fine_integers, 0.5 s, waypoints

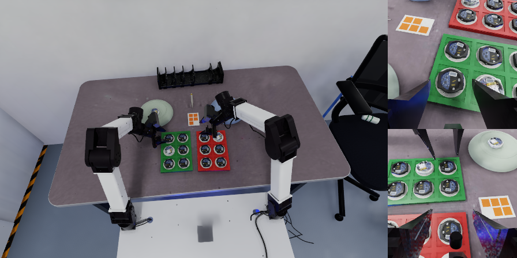R 382 -27 97, 6 70 -71, 100 -8 0, 61. L 379 155 47, 14 -69 -71, -98 -21 1, 62. Camera -169 34 919, 55 -2 -83, -6 -100 -1
38203,-2668,9695,-18504,-17018,-7551,6094,37947,15507,4699,19702,-15871,7955,6192

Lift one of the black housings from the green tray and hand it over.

38170,-2632,9690,-18489,-17005,-7533,6058,38181,15182,2276,19556,-15961,7873,6082
